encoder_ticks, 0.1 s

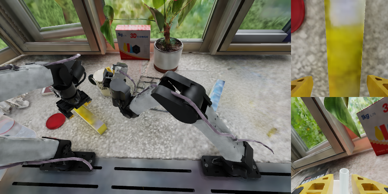R joints 63 142 87 66 42 22, 377 183 155, 93 34 13, 36 -80 -49, 20. L joints -7 73 44 -58 -10 -62, 204 317 72, 8 18 -98, 82 -57 -3, 63. Camera -91 -2 560, 60 3 -80, 3 -100 -1
2765,3663,3037,2794,2531,2297,20,1968,2881,2549,1392,1931,1346,63

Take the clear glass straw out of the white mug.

2765,3663,3038,2793,2532,2297,17,1977,2868,2573,1388,1940,1360,64
